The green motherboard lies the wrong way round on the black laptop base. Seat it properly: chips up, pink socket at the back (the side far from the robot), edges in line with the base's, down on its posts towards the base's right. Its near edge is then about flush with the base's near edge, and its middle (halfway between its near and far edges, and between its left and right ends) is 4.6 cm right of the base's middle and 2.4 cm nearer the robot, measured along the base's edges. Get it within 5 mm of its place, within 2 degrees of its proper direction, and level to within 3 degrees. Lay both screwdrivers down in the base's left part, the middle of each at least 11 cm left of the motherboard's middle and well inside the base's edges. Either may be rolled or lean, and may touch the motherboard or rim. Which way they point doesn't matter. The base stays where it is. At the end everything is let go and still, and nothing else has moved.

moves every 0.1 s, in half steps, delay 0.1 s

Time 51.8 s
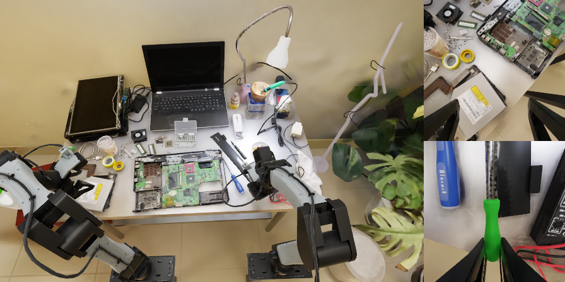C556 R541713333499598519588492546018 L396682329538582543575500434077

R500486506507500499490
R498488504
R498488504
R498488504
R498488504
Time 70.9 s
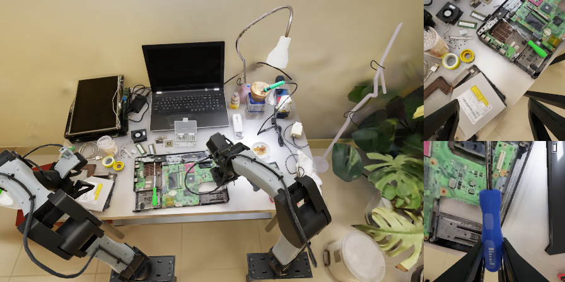C556 R503707341493598519592499540020 L396682329538582543575499434077

R430510485496516501490
R411512481497516503490
R436512483496514501490
R439512483496516501490
R430512485497516503490
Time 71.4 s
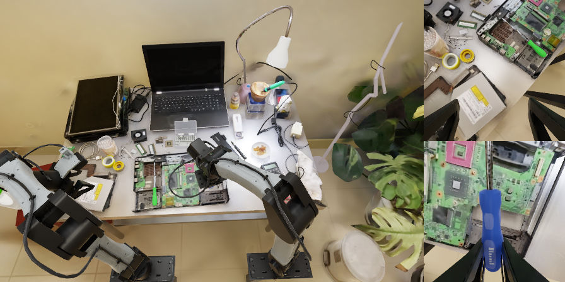C556 R491706339492598519594501534020 L396682329538582543575499434077

R412512480497514503490
R435514482496512501490
R436514483496514501490
R431514483496516501490
R414514478497514503490
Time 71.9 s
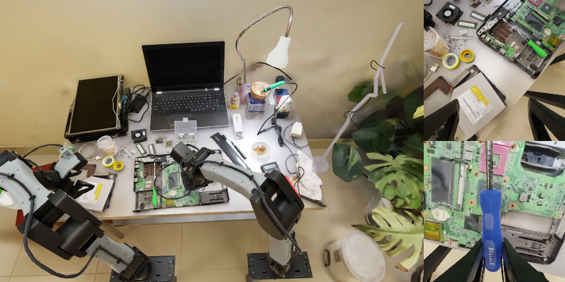C556 R476706337489598519596505529020 L396682329538582543575499434077

R436516480497512500490
R438516482497512500490
R431516483497514500490
R414516478497514500490
R438520479496512498490
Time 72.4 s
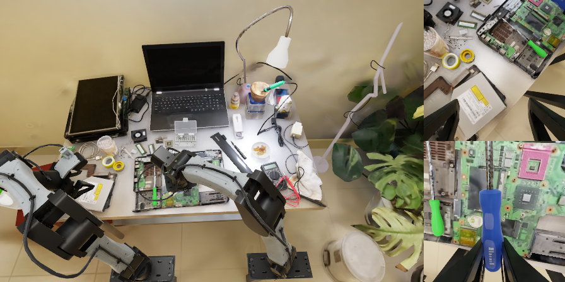C556 R461705334487597519597508525020 L396682329538582543575499434077

R439520481497514500490
R432518481497514500490
R414518478498514501490
R437522477497510500490
R438524476497512500490
